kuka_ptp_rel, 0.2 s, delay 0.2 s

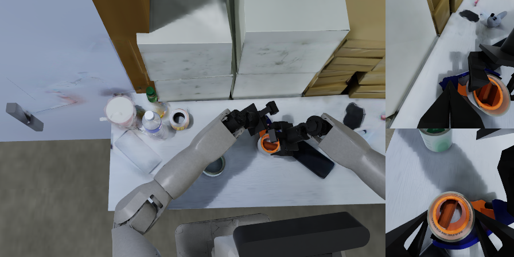R joints -13 -54 42 101 -3 -16 58, 434 -187 44, -1 58 -81, 100 2 0, 83. L joints 31 19 -60 -86 14 38 30, 524 -172 72, 18 -69 -70, -97 -25 0, 0. Camera 187 141 1253, 27 -3 -96, -13 -99 0

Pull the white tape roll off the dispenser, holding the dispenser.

R: PTP_REL {A1 0.09, A2 -0.08, A3 -0.03, A4 0.02, A5 0.03, A6 0.27, A7 -0.21}
R: GRIP(70.2)
L: PTP_REL {A1 -0.18, A2 -0.12, A3 -0.14, A4 0.29, A5 -0.03, A6 -0.40, A7 -0.24}
